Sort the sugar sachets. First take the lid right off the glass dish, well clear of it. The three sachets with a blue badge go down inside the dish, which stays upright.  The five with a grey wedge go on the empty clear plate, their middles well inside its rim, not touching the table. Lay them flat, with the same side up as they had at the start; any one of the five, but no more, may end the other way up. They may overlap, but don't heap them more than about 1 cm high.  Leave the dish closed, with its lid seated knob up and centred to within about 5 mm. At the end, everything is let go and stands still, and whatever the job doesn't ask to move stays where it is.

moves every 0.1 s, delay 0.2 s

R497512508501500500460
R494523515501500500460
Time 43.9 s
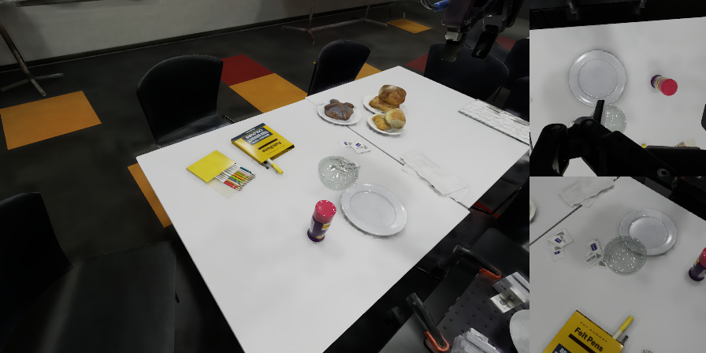C546 R582542354501598480412491453090e649471270

R490544528503499500460
R488561537504499500464
R488573544505498499473
R488579547506497499483
R488579549507497499492
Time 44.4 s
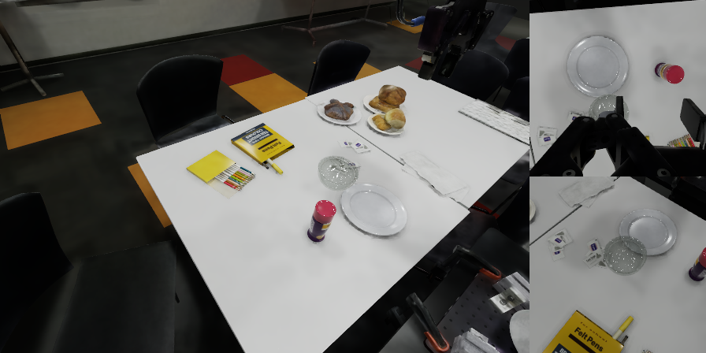C546 R577556364499599484412492453048e644471277

R488578549508496499500
R488578548508496499500
R489579546508496499500
R491580542507497499500
R492581538506497500500
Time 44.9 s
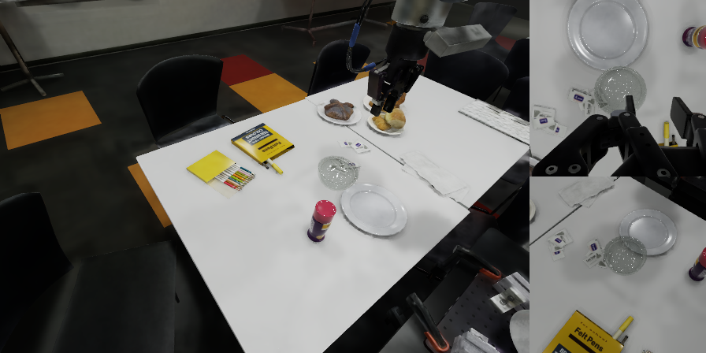C546 R570585382500600494413497451040e632474293

R496575530504497500500
R498568523503497499500
R500553516502498499500
R501540511
R502522508
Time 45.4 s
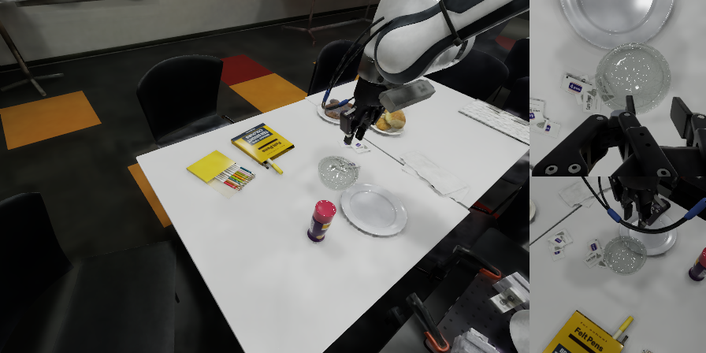C546 R567614391500600499414500450040e622481308

R502509507
R503501506
R503498505
R504498504
R505499503
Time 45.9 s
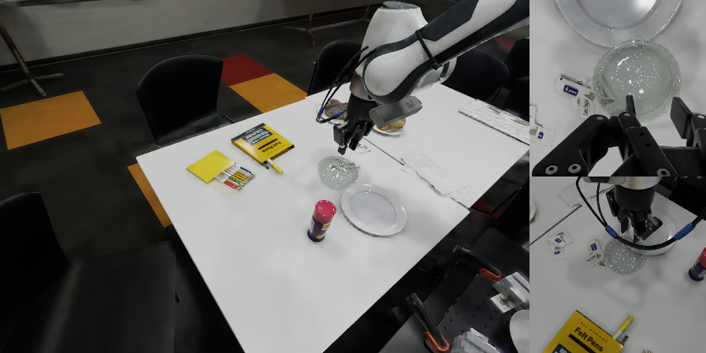C546 R567620392500600500414500449040e618484313

R504499502
R503499501
hold
hold
hold
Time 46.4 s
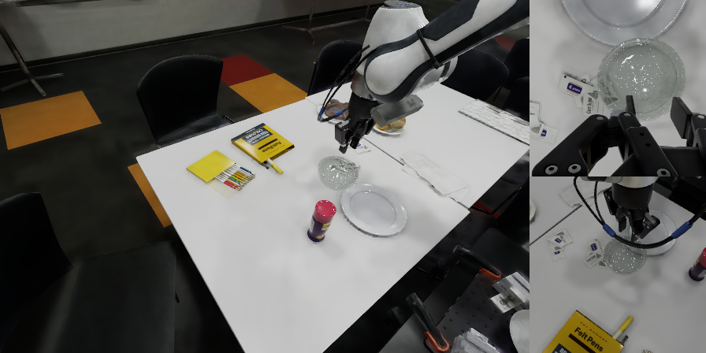C546 R568620393501600500414501449040e618484313

hold
R499508500
R499516501
R499521502
R500523501
R500522501
R499518501
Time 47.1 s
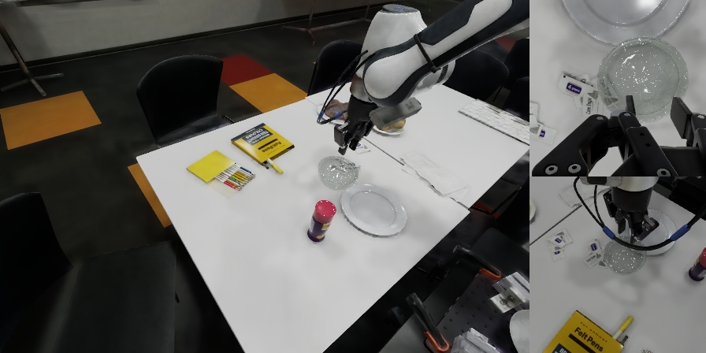C546 R568623393501600500414501448040e618485314

R499515501
R498513501
R498513501
R498513501
R498512501
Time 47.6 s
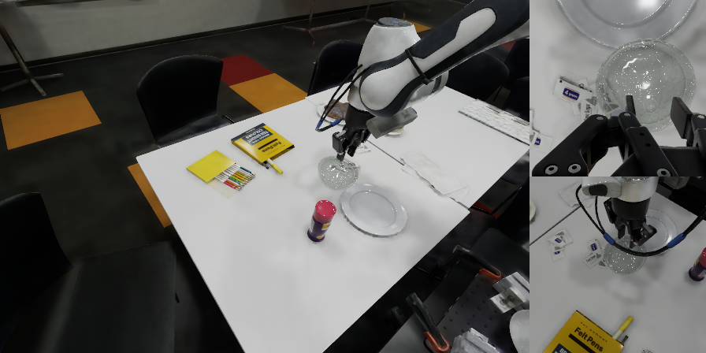C546 R568627393501600500414501448040e616487317

R498509501
R498507501
R498505502
R498504502
R498503502
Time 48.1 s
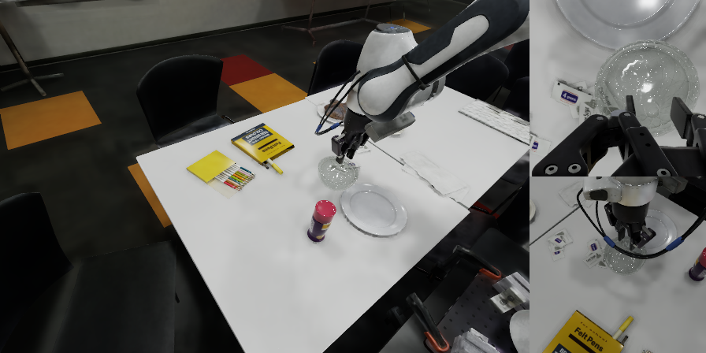C546 R568630393501600500414501448040e615488318

R498504502
R498503501
R498503501
R498502500
hold
hold
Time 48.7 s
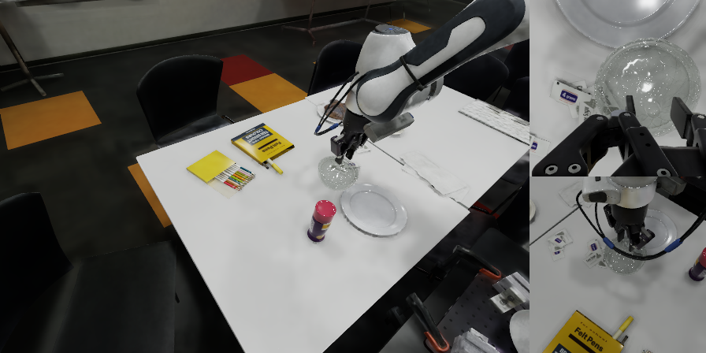C546 R568631394501600500414501448040e615489319

hold
hold
R500499499500500501460
R500499499500500501460
R501499499499500500464
R501499498499500500474
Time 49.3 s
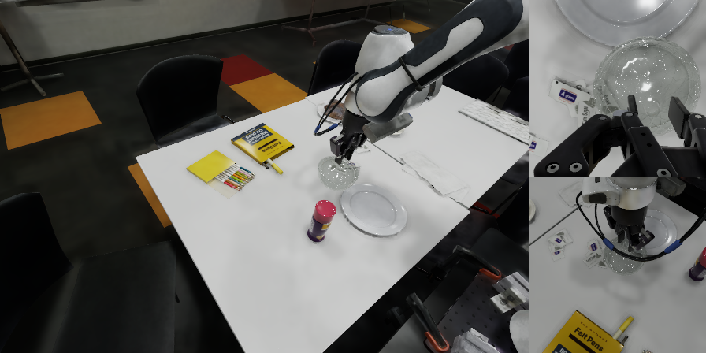C546 R567631394500600500415501448027e615489319

R500499498499500500483
R501499498499500500486
R501499498499500500486
R501499498500500500486
R501499498
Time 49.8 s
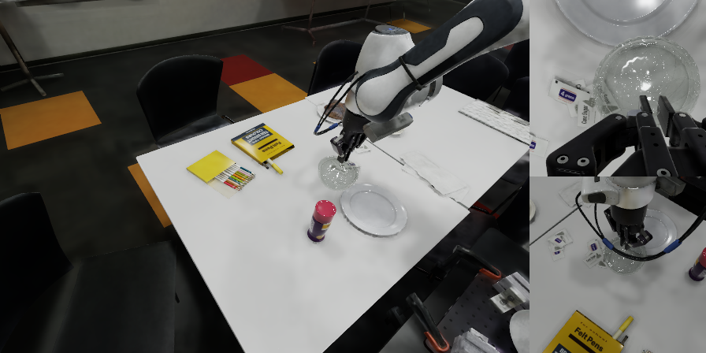C546 R567631394500600500414500448015e615489319

R501499498
R501499498
R501499498
R501499498
R501499498
R501499498
R501499498
R501499498
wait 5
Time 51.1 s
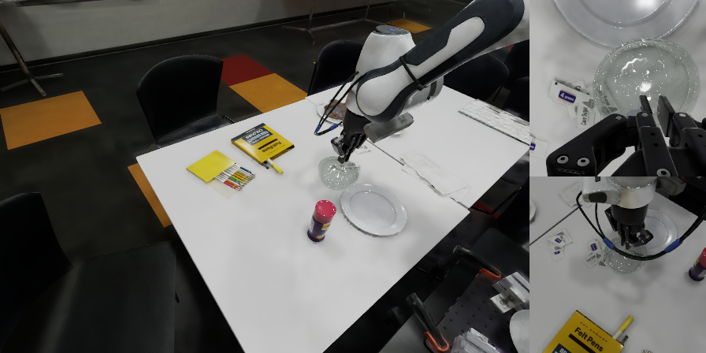C546 R568631394500600500415500448014e615489318

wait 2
R499489501
R499478501
R482465493
R466456484
R442464472
R425476465
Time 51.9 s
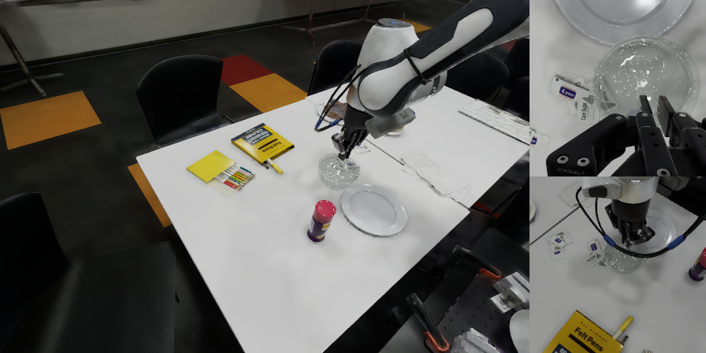C546 R565625392499600500415500447014e615487315

R417494463
R416508465
R433532478500502498490
R450554490500502497490
R471563504500502497490
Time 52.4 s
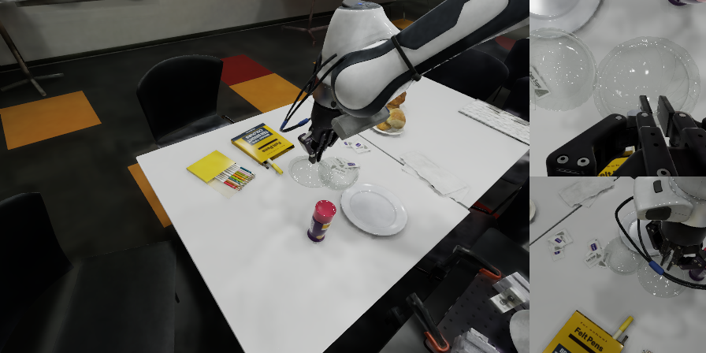C546 R536618374498600500416498447014e609487310

R483563513
R489551516
R491538516
R492525515
R493518514
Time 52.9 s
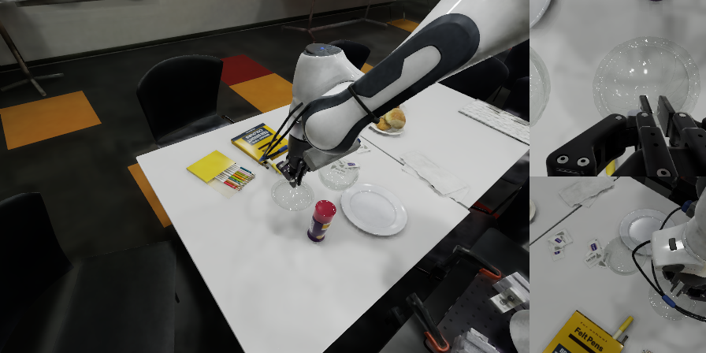C546 R530637372500600498415499447014e600495315

R494514513
R494513513
R495511512
R495510512
R495509512
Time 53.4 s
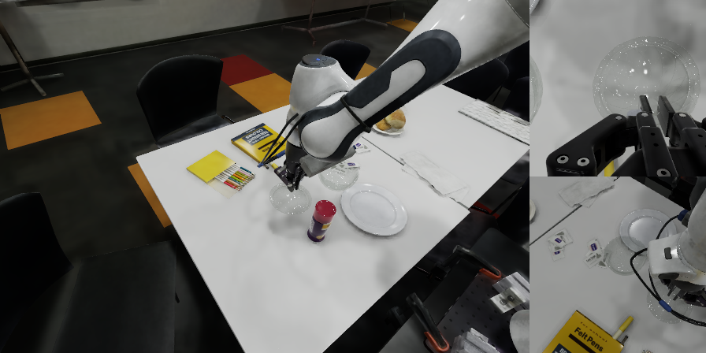C546 R530640372500600498415499447014e598498317

R495508512
R495508511
R496508509
R497506506
R498504503
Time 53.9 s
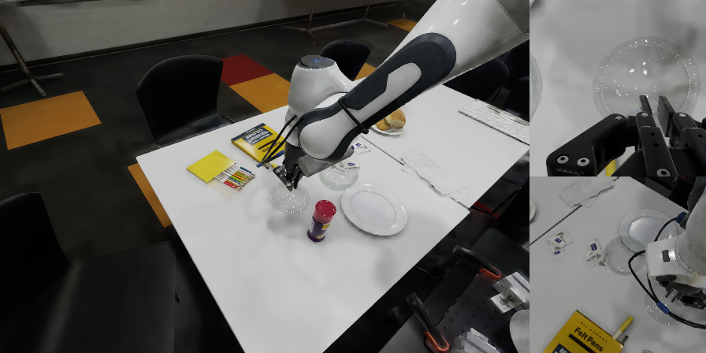C546 R529641374500600499415500448014e597499318

hold
hold
R501498499
R501498499
R501498499
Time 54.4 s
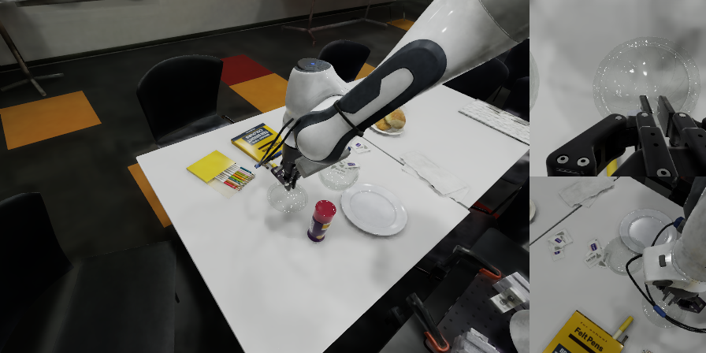C546 R528643375500600500415500448014e596501319

R501498499
R501498499
R501498498
R501498499
R501498499
R501498499
R501498498
R501498498
R501498499
R502498499
R502499499
R502499499
R502500498
R502500498
R502500498500500500530
R502500499500500500530
R501500499500500500529
R501501499500500500520
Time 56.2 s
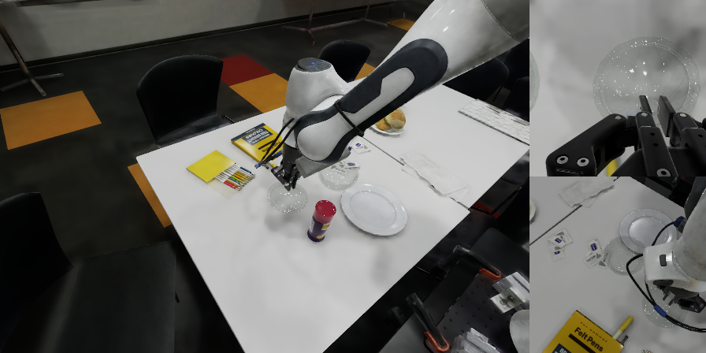C546 R528642375500600500415500448025e597501318

R501502499500500500511
R500502500
hold
hold
hold
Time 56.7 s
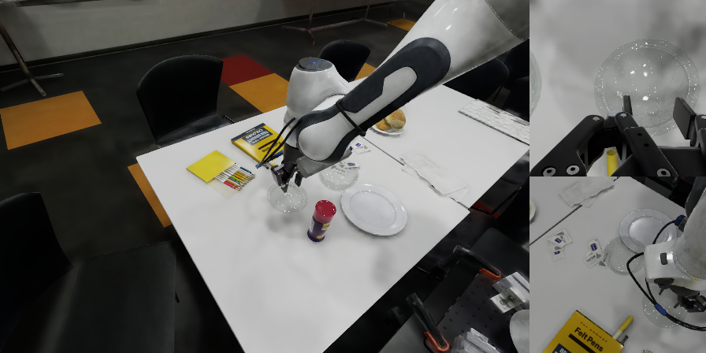C546 R529642375501600500415500448045e598499318

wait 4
R499486501
R499471502
R514456515
R530447528
R551461544
R566480555498498500500
R573499560497497500500
R572510560496496500500
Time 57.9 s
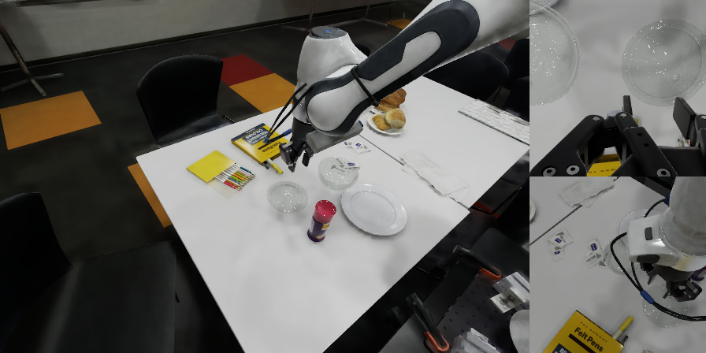C546 R538628388500600503414502449045e604495318

R567513559496496501500
R561515560497496501500
R557516564497496501500
R555517567497496502500
R555518569497496502500
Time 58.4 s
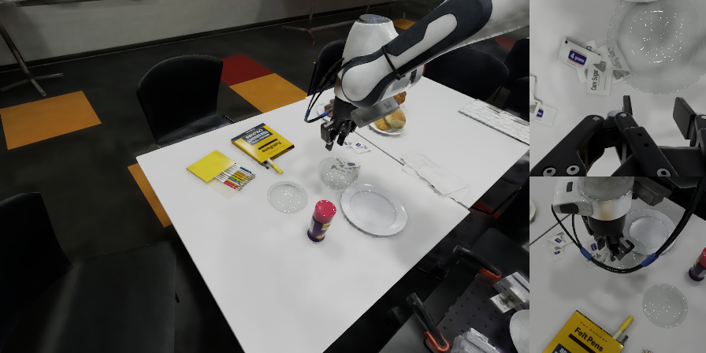C546 R566630410502600502415503447045e613495326

R555518570497496502500
R555519571497496502500
R554519571497496502500
R548518566497497503500
R542518561497497503500
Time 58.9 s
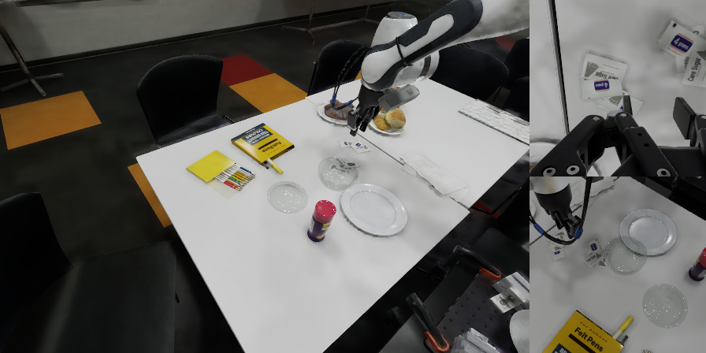C546 R591633434503600502417503445045e620504337

R530517549498497503500
R521516540498497503500
R508513525498497503500
R499510515498498503500
R494508508498498503500
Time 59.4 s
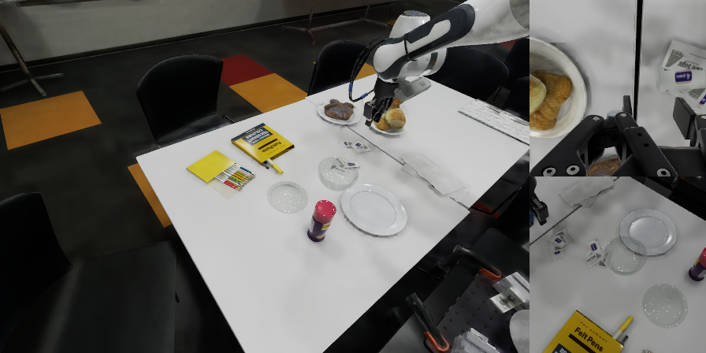C546 R609636453503600502417503444045e626516347

R493507504497498503500
R493506502497498503500
R493506502498498503500
R495506502498499503500
R497505501
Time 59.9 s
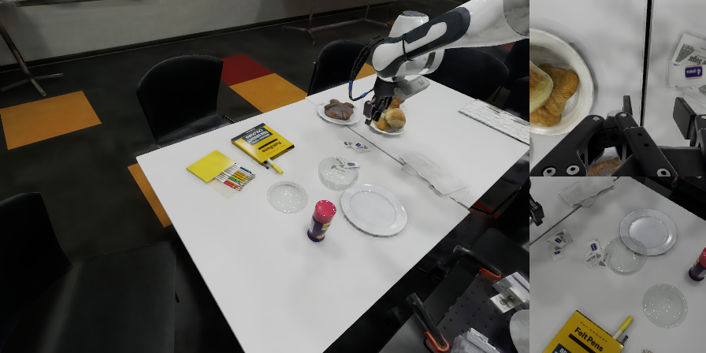C546 R609637455502600501418502443045e627519349

R499503501
hold
hold
hold
R500499498
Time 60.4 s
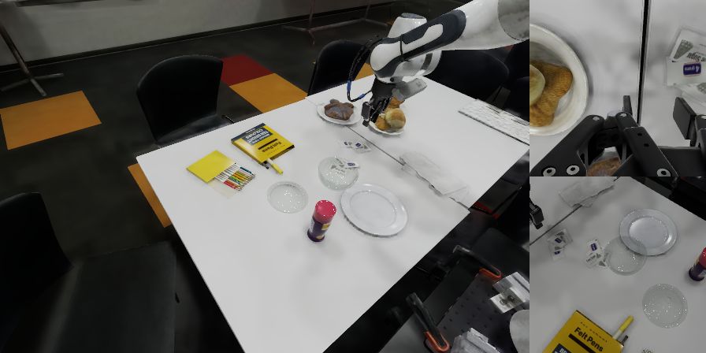C546 R608639456500600499418500442045e627522350

R500499498
R500499498
R500499498
R500499498
R500499498
R500499498
R501499498
R501499498
R501499498
R501499498
R501499498
R500499498
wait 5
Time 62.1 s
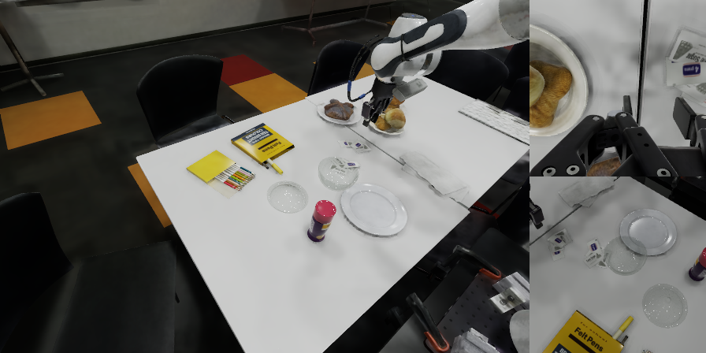C546 R608639455500600499418499442045e627522350

hold
hold
hold
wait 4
R497504489501505499522
R492507477501510499522
